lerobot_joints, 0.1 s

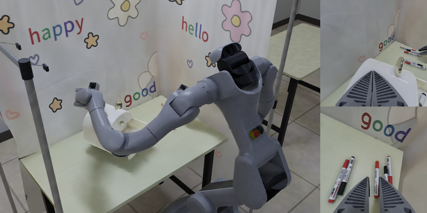R joints -56 -18 -11 -126 -20 -75 28, 538 -219 71, 64 7 -77, 38 -90 23, 26. L joints 29 55 9 -103 -27 52 -51, 621 242 251, 52 -55 -66, -73 -69 0, 0. Camera -794 1015 1332, 63 -53 -56, -64 -77 0
{"right_j1.pos": -55.8, "right_j2.pos": -18.2, "right_j3.pos": -11.1, "right_j4.pos": -126.5, "right_j5.pos": -20.5, "right_j6.pos": -75.5, "right_j7.pos": 28.0, "right_grip.pos": 21, "left_j1.pos": 29.4, "left_j2.pos": 55.4, "left_j3.pos": 8.9, "left_j4.pos": -102.7, "left_j5.pos": -27.3, "left_j6.pos": 51.9, "left_j7.pos": -50.7, "left_grip.pos": 0}

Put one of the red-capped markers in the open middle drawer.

{"right_j1.pos": -55.2, "right_j2.pos": -17.0, "right_j3.pos": -8.5, "right_j4.pos": -125.0, "right_j5.pos": -21.7, "right_j6.pos": -75.5, "right_j7.pos": 31.5, "right_grip.pos": 22, "left_j1.pos": 29.4, "left_j2.pos": 55.4, "left_j3.pos": 8.9, "left_j4.pos": -102.7, "left_j5.pos": -27.3, "left_j6.pos": 51.9, "left_j7.pos": -50.7, "left_grip.pos": 0}
